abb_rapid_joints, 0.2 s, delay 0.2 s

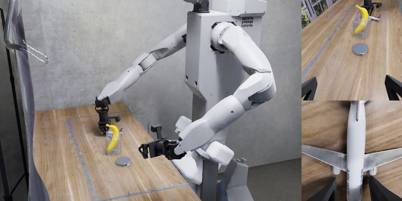R joints -46 -38 73 61 41 40 60, 597 -279 18, -10 3 -99, 40 92 -1, 43. L joints 40 71 -71 -75 60 -27 60, 545 390 233, 26 -90 -34, -97 -25 -6, 88. Camera 1013 1698 968, -32 -88 -34, -94 34 0
T_ROB_R: MoveAbsJ [-45.6,-37.8,73.2,60.8,41.4,40.3,60.2], vmax, fine, tool0;
T_ROB_R: g_MoveTo 43.0;
T_ROB_L: MoveAbsJ [39.6,71.1,-71.3,-74.8,59.6,-27.0,59.6], vmax, fine, tool0;
T_ROB_L: g_MoveTo 87.6;

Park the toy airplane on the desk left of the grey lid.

T_ROB_R: MoveAbsJ [-45.7,-37.6,73.1,59.9,41.7,40.2,59.0], vmax, fine, tool0;
T_ROB_R: g_MoveTo 42.9;
T_ROB_L: g_MoveTo 88.6;
